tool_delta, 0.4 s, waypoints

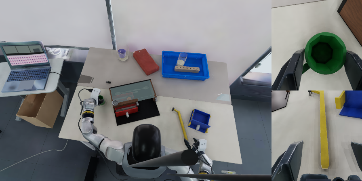R 356 1055 215, -26 45 85, 95 29 13, 64. L -241 1036 491, 20 80 57, 95 -1 -32, 50. Camera 1093, 1 88 48, 100 -1 0

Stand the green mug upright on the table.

R500500500500501499501 L498498499501500499490
